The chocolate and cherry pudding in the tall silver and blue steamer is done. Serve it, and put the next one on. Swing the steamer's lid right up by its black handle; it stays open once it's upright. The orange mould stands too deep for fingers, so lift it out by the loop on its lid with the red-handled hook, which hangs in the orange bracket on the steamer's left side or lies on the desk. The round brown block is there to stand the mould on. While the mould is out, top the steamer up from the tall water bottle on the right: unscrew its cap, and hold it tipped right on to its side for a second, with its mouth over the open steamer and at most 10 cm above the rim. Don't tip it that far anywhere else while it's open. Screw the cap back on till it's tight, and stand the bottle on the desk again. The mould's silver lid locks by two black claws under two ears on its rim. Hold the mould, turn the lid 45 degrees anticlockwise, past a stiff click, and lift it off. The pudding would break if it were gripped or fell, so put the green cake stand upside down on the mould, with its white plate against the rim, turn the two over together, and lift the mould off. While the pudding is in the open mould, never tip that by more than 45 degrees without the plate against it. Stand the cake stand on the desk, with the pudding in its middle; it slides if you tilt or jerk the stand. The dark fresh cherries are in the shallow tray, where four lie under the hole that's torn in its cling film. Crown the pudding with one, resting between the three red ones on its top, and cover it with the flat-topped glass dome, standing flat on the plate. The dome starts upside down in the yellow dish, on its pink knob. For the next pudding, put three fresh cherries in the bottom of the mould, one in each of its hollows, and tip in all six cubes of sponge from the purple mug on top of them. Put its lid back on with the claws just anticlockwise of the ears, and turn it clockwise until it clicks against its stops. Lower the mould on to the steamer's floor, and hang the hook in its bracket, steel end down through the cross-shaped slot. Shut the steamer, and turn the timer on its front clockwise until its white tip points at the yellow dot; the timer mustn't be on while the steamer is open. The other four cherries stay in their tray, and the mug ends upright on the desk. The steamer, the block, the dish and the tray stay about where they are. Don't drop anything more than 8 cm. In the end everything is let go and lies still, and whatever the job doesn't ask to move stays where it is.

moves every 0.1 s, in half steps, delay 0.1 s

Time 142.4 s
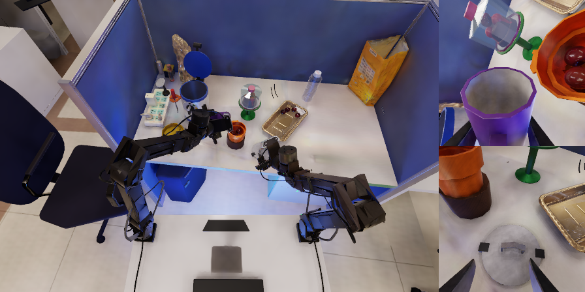C558 R547716375468553578591493541057 L497695406543545579522579443050

R517492506518516520500 L503502499506500519490
R507488509509508510500 L500502500502500507490
R502492507505504504500
R502498505
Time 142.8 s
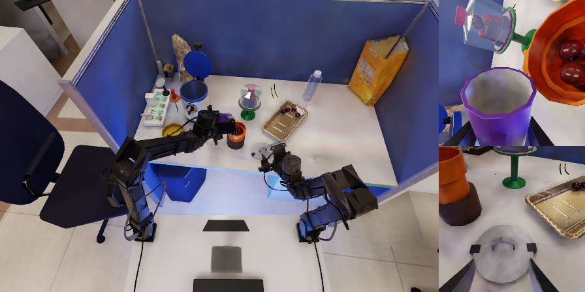C558 R549716375471543585594499533057 L498695406538546581513583447050

R502498505
hold
hold
hold
